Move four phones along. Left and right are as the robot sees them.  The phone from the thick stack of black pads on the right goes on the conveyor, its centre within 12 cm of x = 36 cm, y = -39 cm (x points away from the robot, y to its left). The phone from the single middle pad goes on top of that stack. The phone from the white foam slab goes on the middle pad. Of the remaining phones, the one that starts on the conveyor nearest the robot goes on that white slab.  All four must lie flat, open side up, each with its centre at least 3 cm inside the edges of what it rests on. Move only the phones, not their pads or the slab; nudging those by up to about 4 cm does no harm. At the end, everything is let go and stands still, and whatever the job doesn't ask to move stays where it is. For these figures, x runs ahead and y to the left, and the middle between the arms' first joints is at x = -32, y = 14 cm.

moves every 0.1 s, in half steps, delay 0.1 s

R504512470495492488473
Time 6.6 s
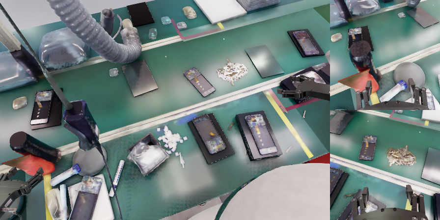C562 R606642346447558562575496566071e644645236 L404645274502557582600499498071e443648167

R505524439492486474473
R506540422491476463482
R502554416490468459500e538418435
R501562427492466460500e534414442
R498566434493464462500
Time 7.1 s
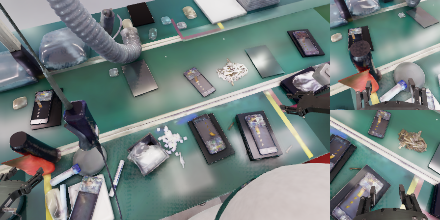C562 R606650331453573550558483580045e650634226 L404645274502557582600499498071e443648167

R496564448495460471500
R491560455496458480500e519442487
R490560465495458490500e520440496
R492560468495458496500
R490556472494460506500
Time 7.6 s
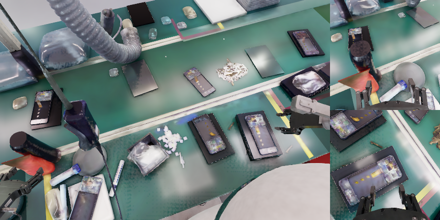C562 R604665319453583531521476595045e654620221 L404645274502557582600499498071e443648167

R490554472494464513500e514466521
R489548469493472521500e513462517
R491548461488478523500
R498536455484486524500
R501526452481492525500
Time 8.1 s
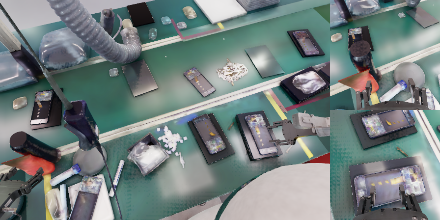C562 R601676311434575511497483599045e657614225 L404645274502557582600499498071e443648167

R512506449476494522500e507476511
R522492446471492518500e509466518
R519496468482494509500
R509502492
hold
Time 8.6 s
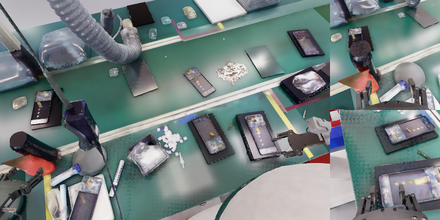C562 R603677301424564495493499600045e658611228 L404645274502557582600499498071e443648167

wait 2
R503518499498496499500
R505536497499494497500
R503538499
R501532498
R500526500
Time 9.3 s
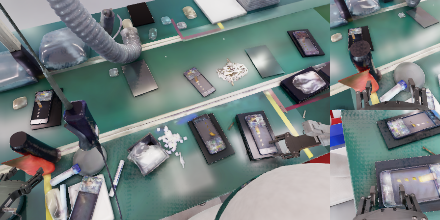C562 R604683300424565493491500600045e658611230 L404645274502557582600499498071e443648167

R502522501e503490516
R501512503500500500460e503490511
R503506499498500499460
R502506494498500499467
R501504496498500499480
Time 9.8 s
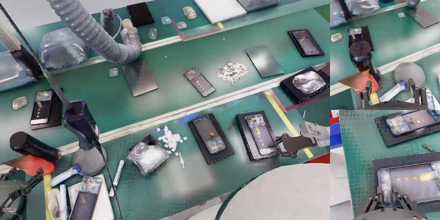C562 R603686301424564493491500600020e659610232 L404645274502557582600499498071e443648167

R501504496498500499480
R501504496498500499480
R501492496
R501480496
R501458498
R499440504
R498458506
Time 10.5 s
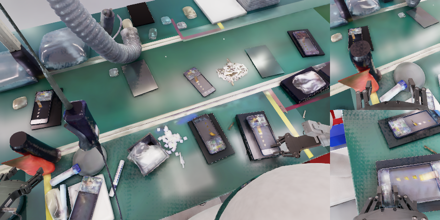C562 R604681299424565492491502600020e659609231 L404645274502557582600499498071e443648167

R498482506
R499494504
R499496504
R499496504
R499496504
R499496502
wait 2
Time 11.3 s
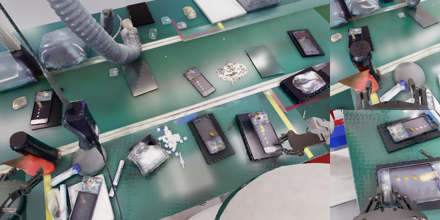C562 R604677300424565493491501600020e658609229 L404645274502557582600499498071e443648167

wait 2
R483502526503518499490
R468506553504536499490
R462506559504542501490
R462506557502542501490
R462504559501540503490e489538482
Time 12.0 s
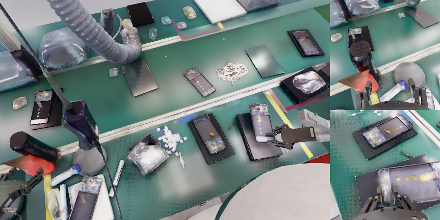C562 R598678311425565514516498599020e658611226 L404645274502557582600499498071e443648167

R461502561503540503490e488546486
R461498567505540504490
R462498565503536505490
R463500568501534504490
R463500570501534504490
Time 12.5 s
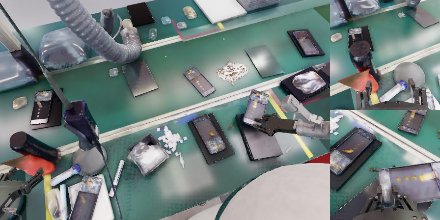C562 R590679328434562541551497586020e656619225 L404645274502557582600499498071e443648167

R463496570501532504490
R464496570501532504490
R468494574499530504490
R468494574499528504490
R473490577499526502490e480552563
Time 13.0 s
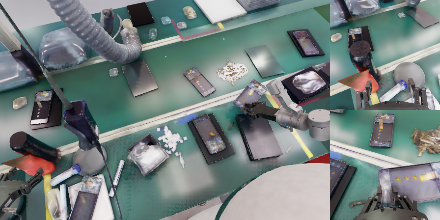C562 R583679346447561559575501566020e654628236 L404645274502557582600499498071e443648167

R475488578499524502490e473556565
R477480583499524504490
R480482582497522503490
R481480584496518501490
R480480588496516499490
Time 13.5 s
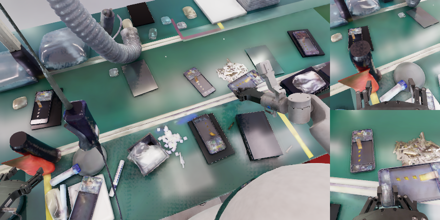C562 R578678365461563567588504548020e647639253 L404645274502557582600499498071e443648167

R480478592497516497490
R478480594496514499490
R477484598498512499490
R479488598497512497490
R481492597497510495490
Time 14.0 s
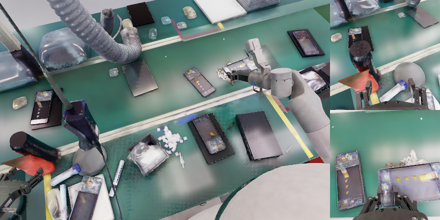C562 R574676387471567568593504536020e633646274 L404645274502557582600499498071e443648167

R481492599499510496490e442478582
R481500597499508496490e444472576
R482504595501508496490
R484508589503508499490
R485514586504506499490
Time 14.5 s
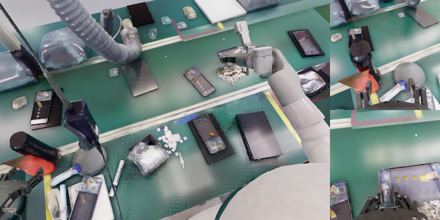C562 R570677411479569570596501528020e618642292 L404645274502557582600499498071e443648167

R490520577505504497490
R492524571505504497490
R494530557506504500490
R495534547506504500490
R501544523
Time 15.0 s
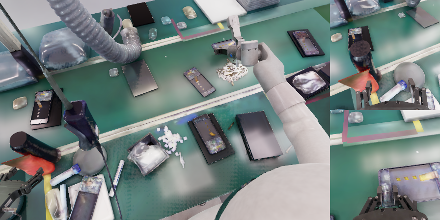C562 R567683428481565574597500525020e604636302 L404645274502557582600499498071e443648167

R500544506
R504538501
R503532499
R502520501
R502514501
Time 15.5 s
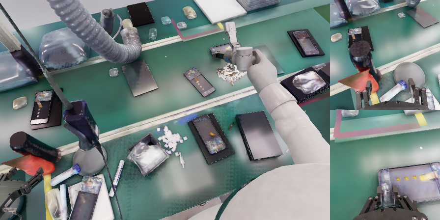C562 R567692430482564574597500524020e599635304 L404645274502557582600499498071e443648167

R502508501
hold
hold
hold
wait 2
R502498501500500500519
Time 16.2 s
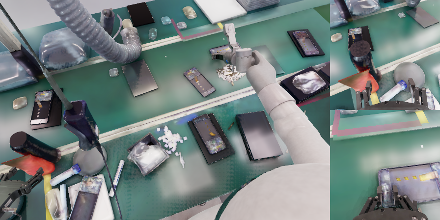C562 R567693430482564574597500524020e598636304 L404645274502557582600499498071e443648167

R500498500500500500519
R500500500500500500517
R502500501500500500505
hold
hold
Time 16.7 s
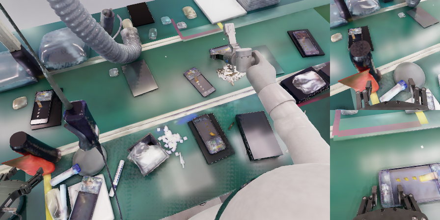C562 R567693430482564574597500524038e598635304 L404645274502557582600499498071e443648167

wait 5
R500488500
R500476500
R500458500
R501448498
R487464475494494498478
R476486452487488496478
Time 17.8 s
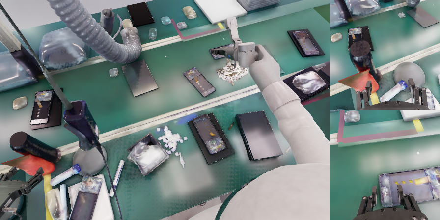C562 R566685429482565574597499525035e602635303 L404645274502557582600499498071e443648167

R463500425482480492485
R459498413480478491500
R458500409482476492500
R461500412483476493500
R465504419483478493500
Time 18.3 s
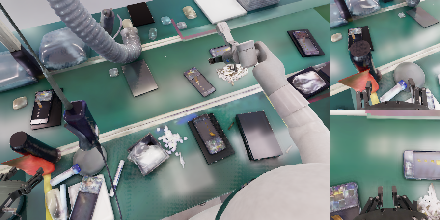C562 R557684410475577558591498542017e609637300 L404645274502557582600499498071e443648167

R465506426485480493500
R474508439489484496500
R479510449490486497500
R491508470494492498500
R495502488e510490503
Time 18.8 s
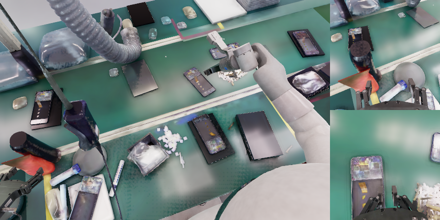C562 R551685395471584546584499554017e613637298 L404645274502557582600499498071e443648167

Re507490504
hold
hold
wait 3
R496518501
R493536502
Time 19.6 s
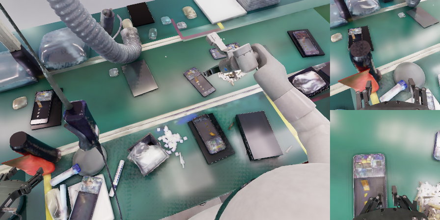C562 R550686394470584545583500555017e614636298 L404645274502557582600499498071e443648167

R496544499
R497538497
R499528497e503490505
R499524497e504486506
R508514502499500496492
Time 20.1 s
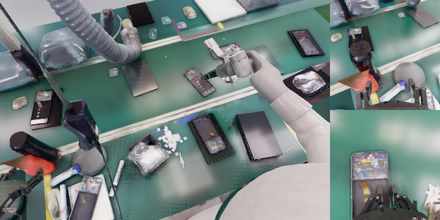C562 R549694394470584545583500555017e614637298 L404645274502557582600499498071e443648167

R504510501499500497492
R500506500500500500485
R498504499500500500490
hold
hold
